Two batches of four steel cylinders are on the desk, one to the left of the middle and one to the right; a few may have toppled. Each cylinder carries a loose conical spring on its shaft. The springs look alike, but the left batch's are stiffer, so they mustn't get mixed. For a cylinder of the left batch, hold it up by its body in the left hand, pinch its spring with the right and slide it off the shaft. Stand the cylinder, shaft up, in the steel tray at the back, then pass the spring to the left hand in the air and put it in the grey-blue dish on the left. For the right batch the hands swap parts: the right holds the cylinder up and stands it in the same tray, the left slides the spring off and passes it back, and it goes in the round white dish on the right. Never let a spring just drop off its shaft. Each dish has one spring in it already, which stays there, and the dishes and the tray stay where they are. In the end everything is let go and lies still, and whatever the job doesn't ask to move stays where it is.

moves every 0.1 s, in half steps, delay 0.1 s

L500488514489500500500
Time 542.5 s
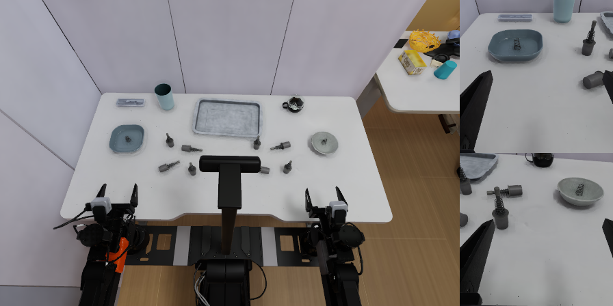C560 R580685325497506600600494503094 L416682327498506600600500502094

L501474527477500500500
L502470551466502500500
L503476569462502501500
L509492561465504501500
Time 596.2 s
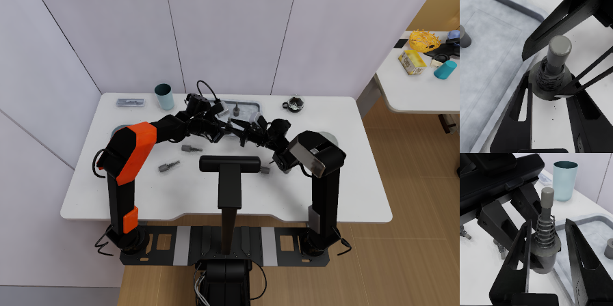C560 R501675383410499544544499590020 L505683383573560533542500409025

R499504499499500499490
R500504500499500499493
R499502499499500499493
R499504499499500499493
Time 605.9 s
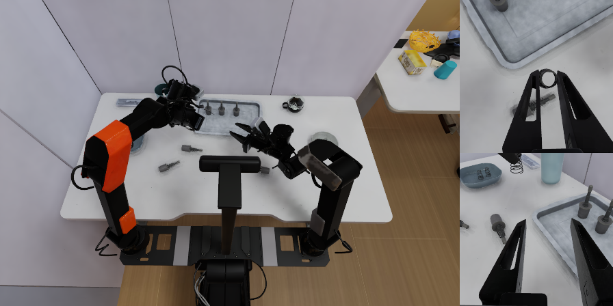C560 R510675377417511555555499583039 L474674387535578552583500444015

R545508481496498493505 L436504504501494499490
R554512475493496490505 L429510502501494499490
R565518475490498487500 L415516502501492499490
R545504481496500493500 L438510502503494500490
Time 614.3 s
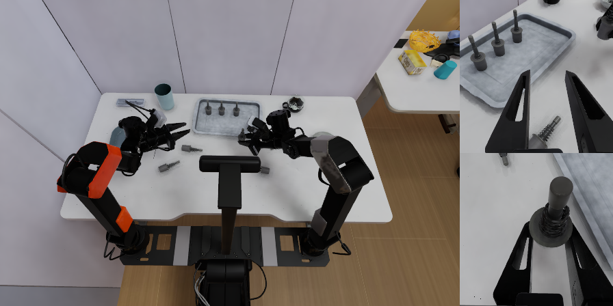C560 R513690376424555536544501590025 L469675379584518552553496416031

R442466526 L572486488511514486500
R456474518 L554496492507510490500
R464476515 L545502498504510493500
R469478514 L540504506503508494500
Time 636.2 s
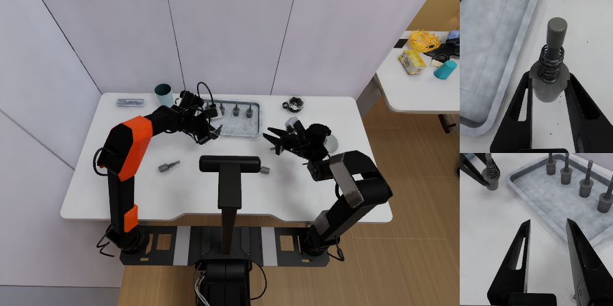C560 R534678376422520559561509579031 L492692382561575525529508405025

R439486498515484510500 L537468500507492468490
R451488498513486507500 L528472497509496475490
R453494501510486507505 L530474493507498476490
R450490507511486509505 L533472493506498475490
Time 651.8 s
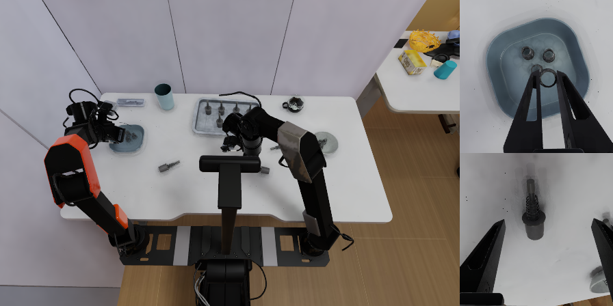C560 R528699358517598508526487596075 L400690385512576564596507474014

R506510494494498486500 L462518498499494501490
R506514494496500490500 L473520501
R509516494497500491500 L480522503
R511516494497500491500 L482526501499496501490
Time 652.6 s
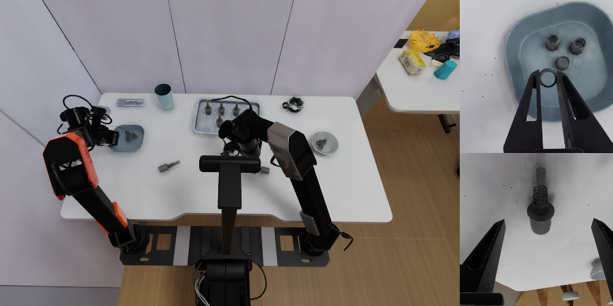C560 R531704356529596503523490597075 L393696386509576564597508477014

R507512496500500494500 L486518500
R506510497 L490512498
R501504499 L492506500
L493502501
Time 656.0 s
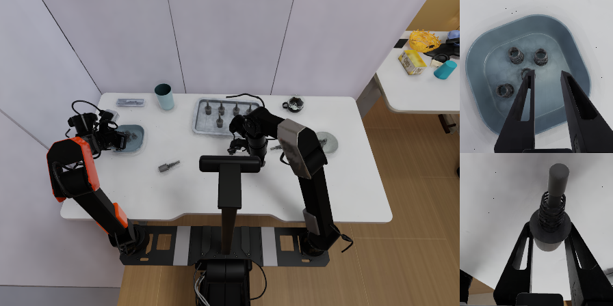C560 R533704357514599499525497597025 L406696385526568568594500465022

R476478521511504526490 L565474492514518489500
R476480521511504526490 L565476489513518490500
R470480521511504528490 L571476489514518489500
R474480520510504527490 L565478492513518490500
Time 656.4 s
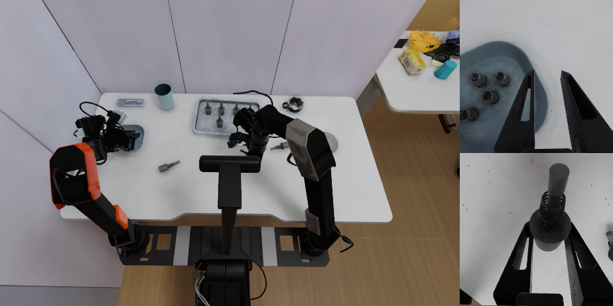C560 R527700361495600506529496596025 L419692383539559571589496454022

R474480520510502527490 L567476491514518489505
R471480522511504528490 L572474491516520487505
R474482522511504526490 L565478489513518490500
R476480521511504526490 L568480489513518490500
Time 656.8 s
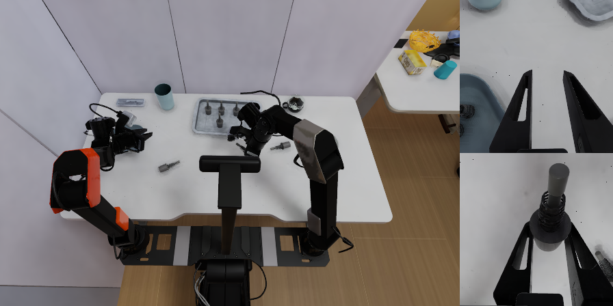C560 R521697365477597512531495595025 L432687382551550570583494444026

R471480522511504528490 L574478489514520489500
R474480520510504524490 L567480488513520490500
R473480521510504527490 L567480488511518489500
R469478522510504530490 L571478489513520487500
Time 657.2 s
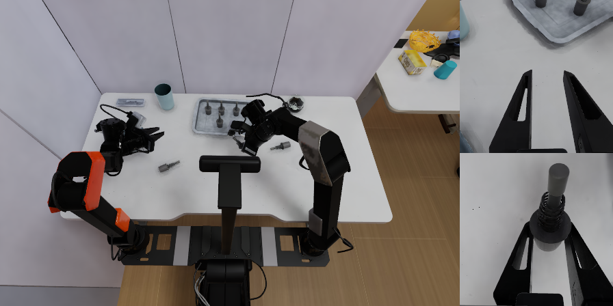C560 R516694369461590518534496594025 L444683381562539568576493435026

R476480521511504526490 L567484488513520490500
R476480521511504526490 L568486489511518489505
R471478522511504528490 L572486488510520487505
R474480520510504527490 L565488489510518490500
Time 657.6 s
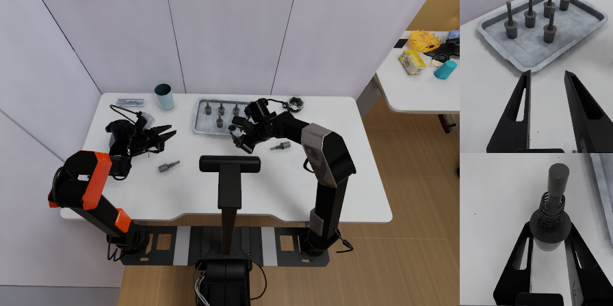C560 R510691373446580525537496593025 L457678379573526563566494425030

R473480521510504527490 L567490491510518490500
R471476522511504528490 L574488492511520489500
R473478521511504526490 L567492494510518490500
R474478520512504527490 L567498496509518489500
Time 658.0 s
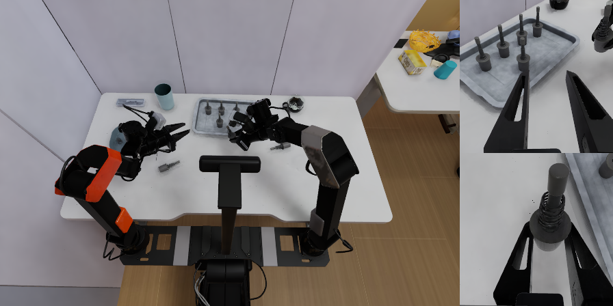C560 R505688377433568531540497592025 L470673378582515555556497418031

R473478521511502528490 L566496499509518489500
R476478518510502524490 L565502501509518492500
R487486513507502516490 L541506502504510496500
R487488510506502511490 L534506506503508497505
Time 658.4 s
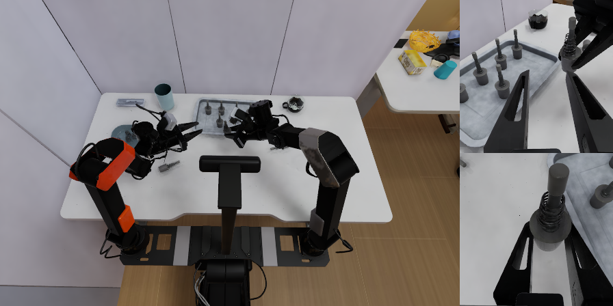C560 R500685380424555536542498591025 L480672377588506548548498412031

R486488511504502513490 L531502509503506497505
R483484511506500514490 L532500510504506496500
R486488508504500510490 L527504507501506496500
R489488508504500507490 L521506507
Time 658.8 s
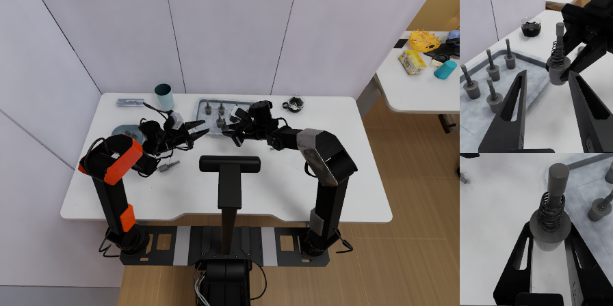C560 R498684382421549538543500590025 L486672379589503545545499411035

R490488507504500507490 L518504507501504499500
R489488506504500510490 L517500506
R489488506503500509490 L517502506503504497500
R489490506504500507490 L517502506
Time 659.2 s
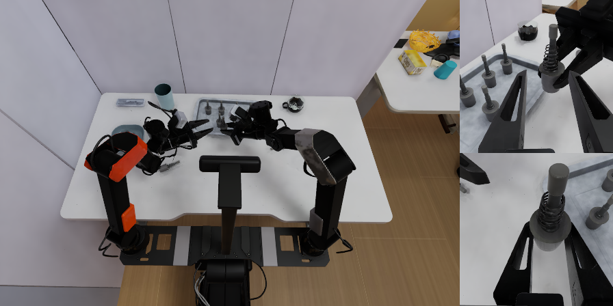C560 R497683383420545539543500590025 L489672380590501543543500410035

R490488504503500506490 L513504504
R493490501 L507502501
R496492499
R496490499
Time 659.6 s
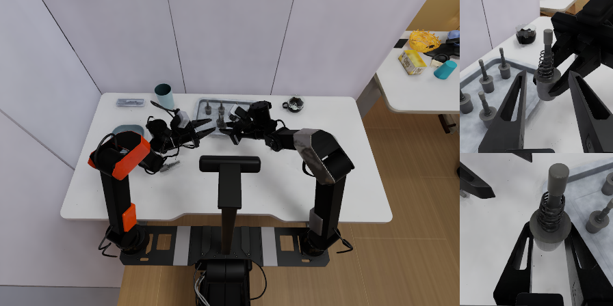C560 R496683383419544539544500590025 L490672380591500542542500409035

R496490499
R497490500
R497490500
R499492501
R499494501
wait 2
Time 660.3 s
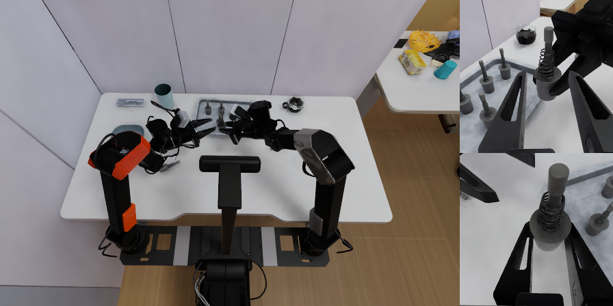C560 R496682384419543539543500590025 L490672380591500542542500409035

hold
L514510506
L528518512
L539520515500502500495
L541518516500504500495
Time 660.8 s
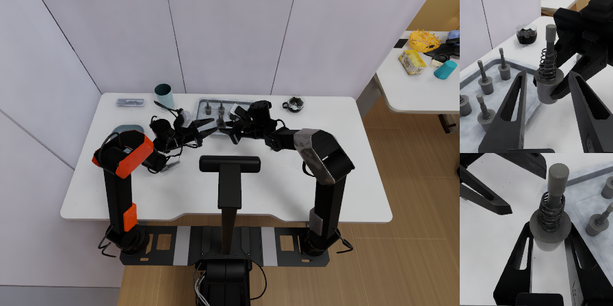C560 R495682384419543539543500590025 L494674382591500542542500409034

L532512513500502500494
L524508510
L514504503499500501478
L506502500500502500480
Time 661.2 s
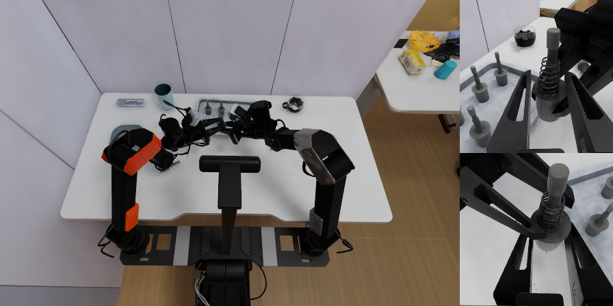C560 R495682384419543539543500590025 L499675384591500542542500409018

L500500500500500500490
L499500501501500501491
L500500500501500501491
L500498500501500499492
L500484500
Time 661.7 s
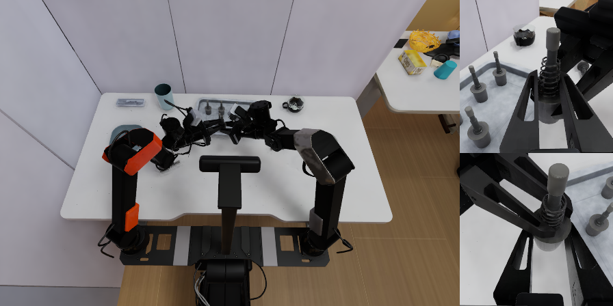C560 R495682384419543539543500590025 L499675385591500542542500409017

L500472500
L500450500
L499428499
R499506496 L499412499506500497490
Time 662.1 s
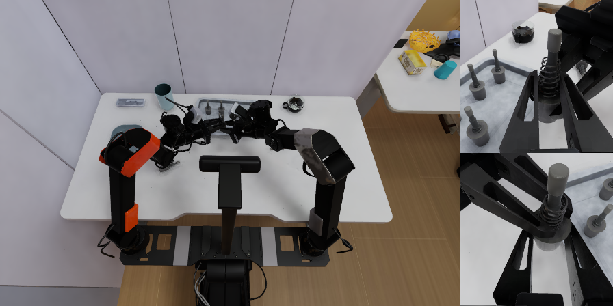C560 R496680384418542540544500590025 L500672385591504541542496409017

R499510496 L497402497509500497490
R507512513 L487424493509500497490
R517512531 L476448487507500496490
R531518554 L473476487
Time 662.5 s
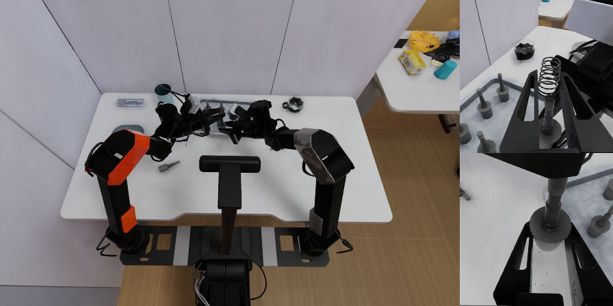C560 R496683385418543538542501591025 L499658384591500540540500409017

R539526565 L472490491
R538528561 L476494493
R536534557 L479494496
R536538554 L482494496
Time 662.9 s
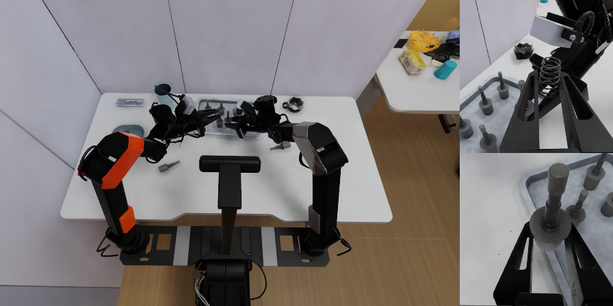C560 R502689395418543538542501591025 L495658382591501541541499409017

R539544557 L483496497
R529526539 L487496498
R522530534 L489496500
R519538537 L490498498
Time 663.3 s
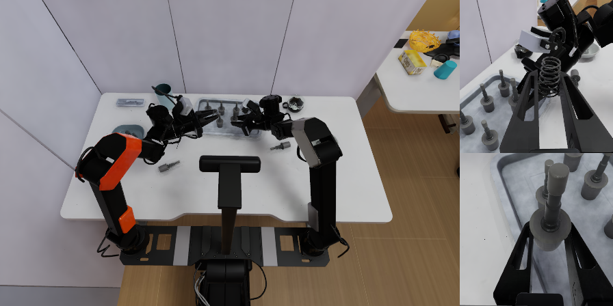C560 R507696402418543538543501590025 L494658381591501541541500409017

R524552544 L490500498
R519560534 L492502500
R505552523 L492502500
R498530513 L496506501
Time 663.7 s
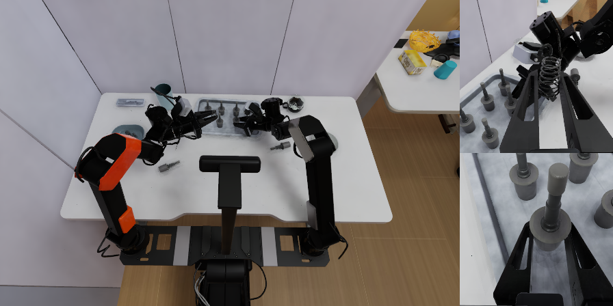C560 R509707408419543539543501590025 L493659381591501541541500409017

R499522507 L501510504500496500490
R499508504501500499518 L507512504
R500500503501500499518 L510516502500496500490
R511484497501502499512 L517522500500496500490
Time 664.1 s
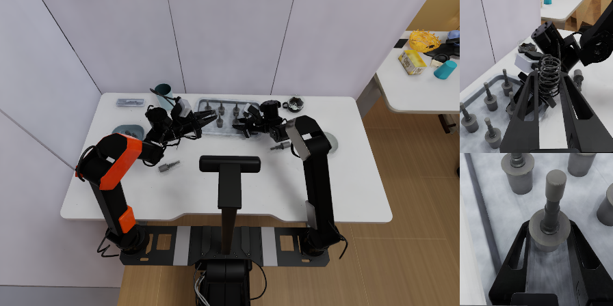C560 R509710409418543539543500590041 L493660382590500543543501410017

R524474493 L520526500500496500490
R530450490497508494500 L521528499499496501490
R535438490492516491500 L520528500497496500490
R530432490492518491500 L520524500499496501490
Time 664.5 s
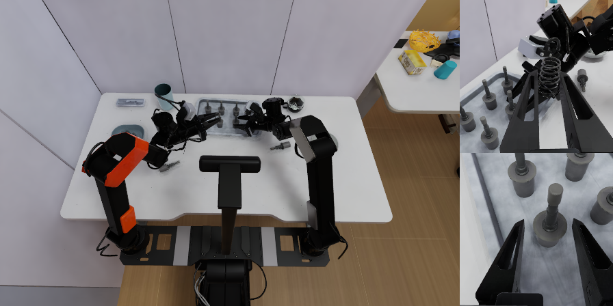C560 R513702406421547541546501589042 L497664382588499547547500412017

R521428493492518489500 L520524500
R513426493490520487500 L520524500500498500490
R504420493490520487500 L520524503500496500490
R501442496496512493500 L516522502
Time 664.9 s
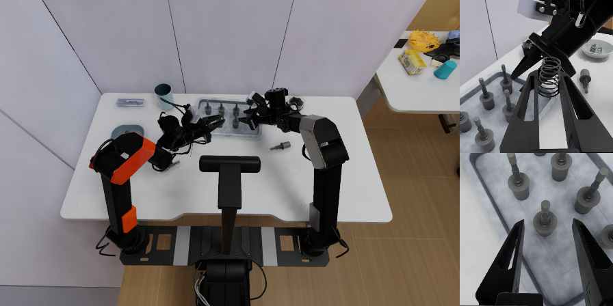C560 R516688405432556547558503581042 L500667383587499550550500413017

R503446489496514493494 L517520500499498501490
R507446479489520489494 L517518503500496500490
R502434473487520487500 L521520502500496500490
R499440484496512493500 L516516502
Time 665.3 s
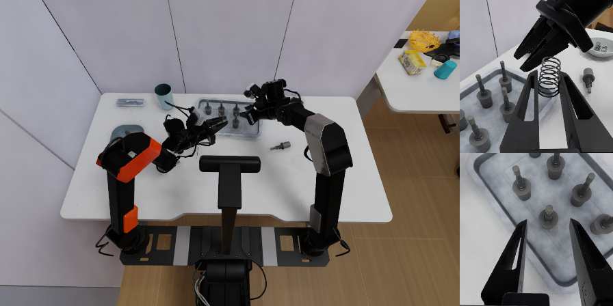C560 R516678401442564550568504574036 L503670384585500552552500415017

R502452473496512493500 L517514503499498501490
R506462458490518487500 L518512507500496500490
R501460449490516487500 L523512506500496500490
R498458460496512493500 L518512504
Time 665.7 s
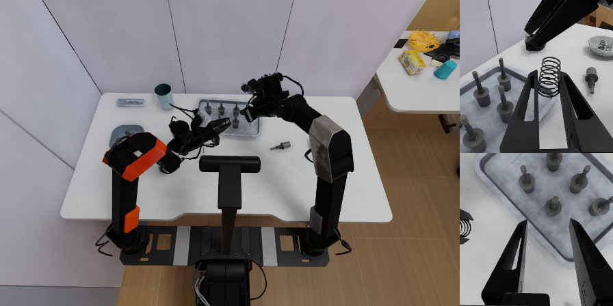C560 R516669394452570552575502566036 L506673385584501554554499416017

R490476470497512494494 L516508504
R485494476494510494494 L513504507501498501490
R478502477493506493500 L513502507
R485504484496506493500 L513502504500498500490
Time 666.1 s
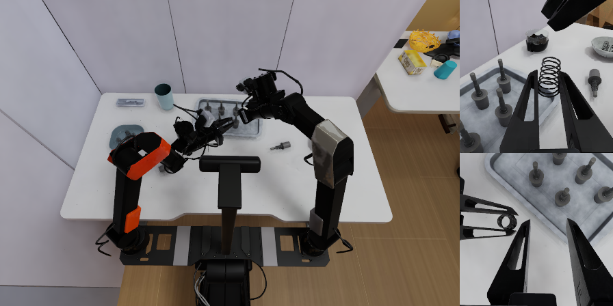C560 R513665388457573553579501561031 L508673386583500555555500417017

R487502487497506494500 L510502504
R492502489497506497500 L508502503
R492502491497506497500 L507502504
R493502490496506496500 L506502503500498500490
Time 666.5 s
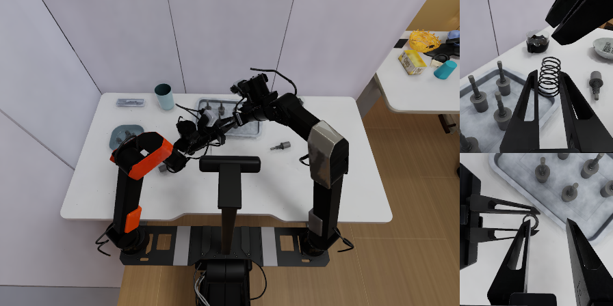C560 R511665386461575554581501558031 L509673387583500556556500417017

R492504491496504496500 L506502503
R494504494 L507502501
L504500501
R503504500
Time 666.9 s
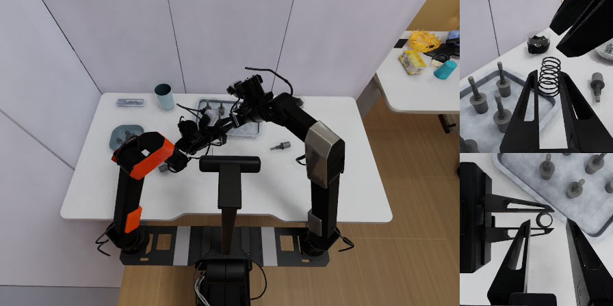C560 R509665384462576553582501558031 L510673387583500556556500417017

R504502501
R504502501
R504504501
R504504501
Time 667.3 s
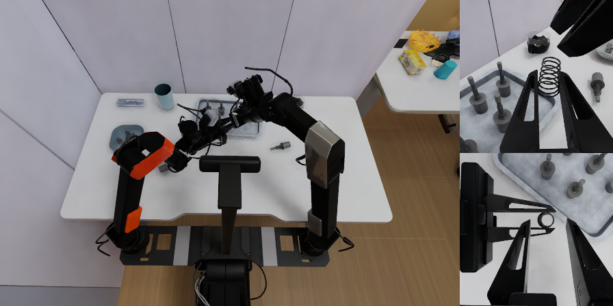C560 R509665384462576553582501557031 L510673387583500556556500417017

R503502503
R503502503
hold
hold
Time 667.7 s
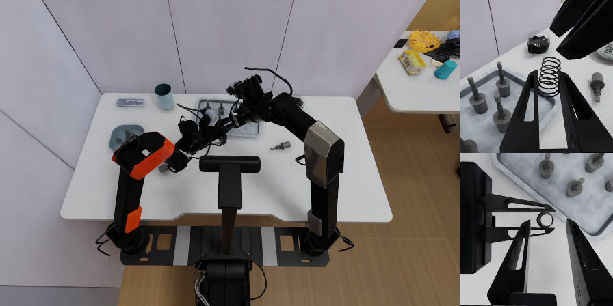C560 R509665384463576553582500557031 L510673387583500556556500417017

hold
R497514506
R491528511
R493532510500502500495
R496530507500502500495
R499516501500500500479
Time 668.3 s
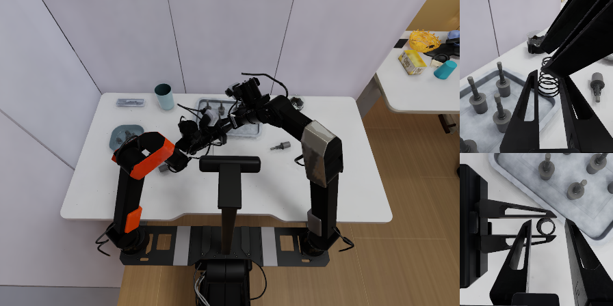C560 R508670386463576553583500556026 L510673387583500556556500417017

R500506500500500500482
R500500503501500499492
R500498503500500500493
R501498501500500500494
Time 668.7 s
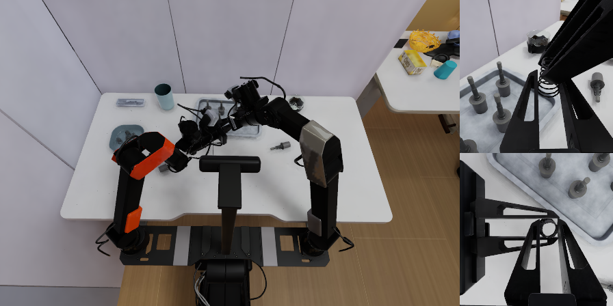C560 R508671386463577553582500557015 L510674387583500556556500417017

R500498500501500501494
L500500500500500500514
L500500500500500500513
L500500500500500500509
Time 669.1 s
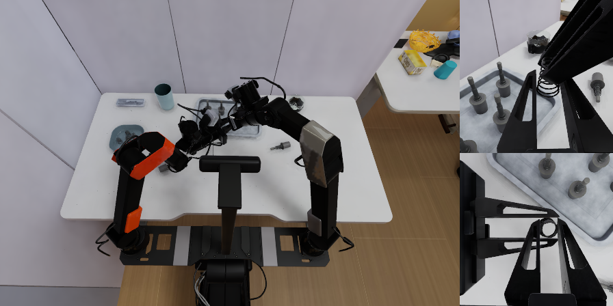C560 R508671386463576553583500557015 L510674387583500556556500417028

hold
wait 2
R503492500 L482500487
R508484500 L463502477
R521482499 L452508474493498513500
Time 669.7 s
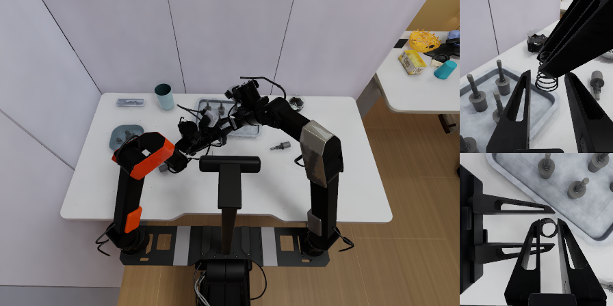C560 R509671386464576553583500556015 L509676385583502556556499417028

R531484498 L449502477488498523500
R551492495499500499490 L449494480486500528508
R565504492 L451488481487500530508
R575512491 L451488484486498531508
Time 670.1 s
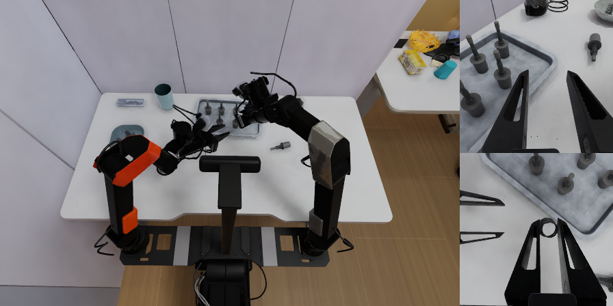C560 R517669386463576553582500557015 L500681380580526553555501417036

R576512490499500499490 L453486487487498530500
R550510493 L469482494493498515500
R548510495 L469488494493498515500
R557514492 L462504490487500527500
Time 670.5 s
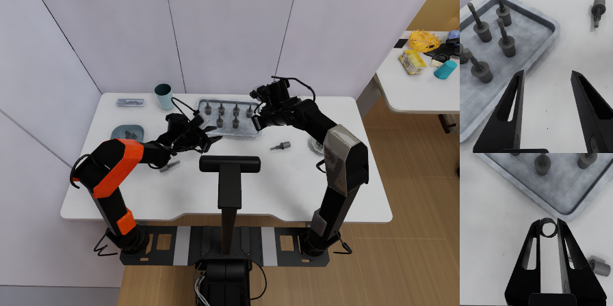C560 R528670385463576553582500558015 L494681377575544550554503416039

R550516493 L472502494490500518500
R551510495499502499490 L472494497491498517508
R557514492 L463508491487498527508
R550512496 L472504494491498520500
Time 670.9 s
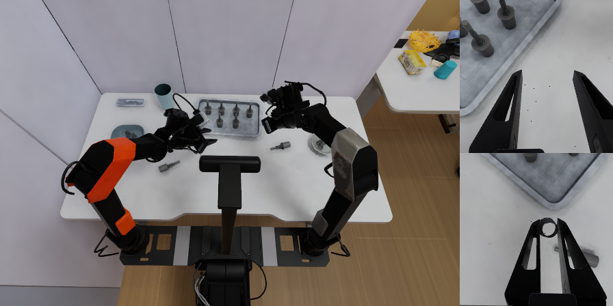C560 R539673383464577552582499558015 L488685374565562544553504416047

R550510493499502499490 L473502495490500518500
R557514492 L465510493486500528500
R548512495 L473506498490498518500
R550512496 L475506497490500518507
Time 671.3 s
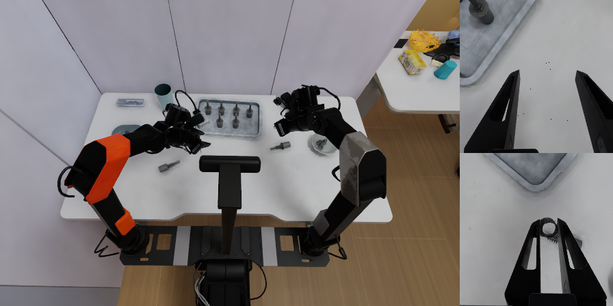C560 R549675383465578552583499556015 L483685373556573540552506415047

R558514494499498499490 L463518491486500528507
R551510495 L473512495488498520500
R550510493 L476514495487500521505
R557514489 L466520491484500530505
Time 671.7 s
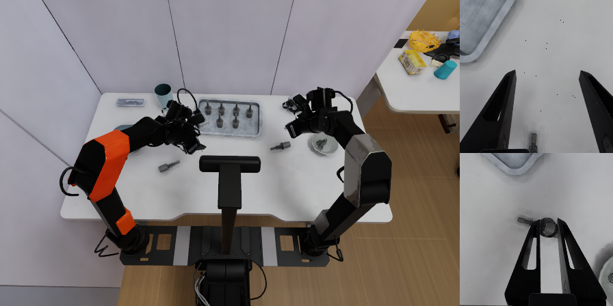C560 R558677382464578552581498559015 L478687370544584533551507414055

R550514493 L476514495488498520500
R550514493496504499490 L476516495487500521500
R558514491 L465518490483500528500
R547514493 L476516495487500521500
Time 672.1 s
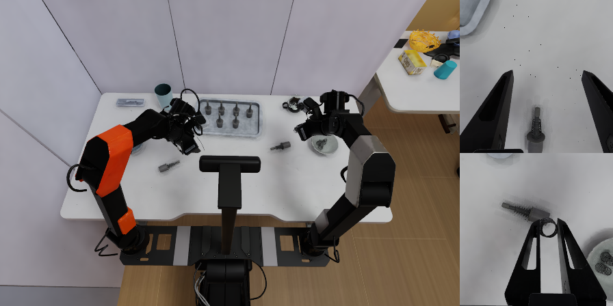C560 R569679381466578551581498558015 L472690368528593524550508413058

R548514492 L476518495487500521507
R558516491 L465520490483500528507
R550514493 L476516493487500521500
R548518492494502500490 L477518494487500521505
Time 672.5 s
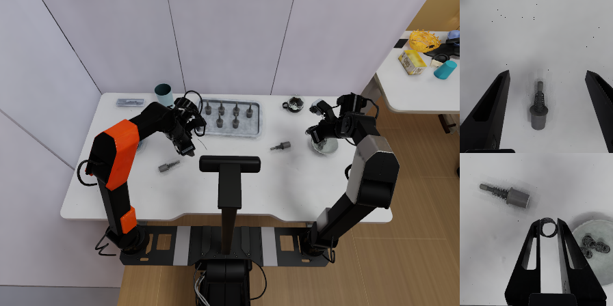C560 R580681380467579552582497557015 L466693366514598516548508413064

R555518491 L466520488483500528505
R548514495 L477516491487500521500
R550512496 L479520493487500521500
R558514494499500499490 L469520488483502528500
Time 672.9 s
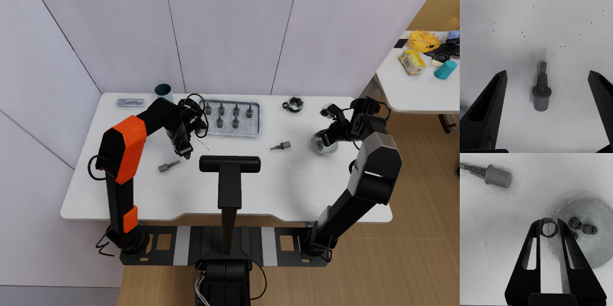C560 R588684378466580550581498559015 L461695365498600508548508412069

R548510495 L479516490486502520500
R547514493 L480520491486500522506
R555516494 L469520488483500528506
R548512495 L479518490486502520500
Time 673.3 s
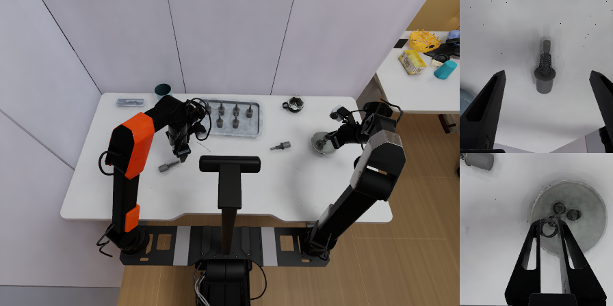C560 R599687377467580550581496558015 L455697362481598498545507411074

R541518496496502501490 L482520493487500518500
R538518496 L477516491487500521500
R542516498 L479516490487500521500
R528514497 L487514493491500514500
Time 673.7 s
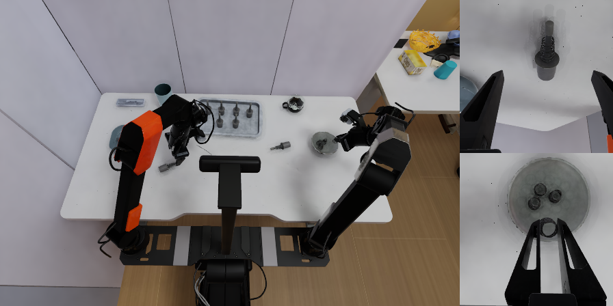C560 R607690377468581549581497558015 L451700360468594491544506410074

R516514499 L490518496493500510500
R508518500 L489518494494500508500
R507520501 L487518493494500508500
R506520500 L487514493496500507500
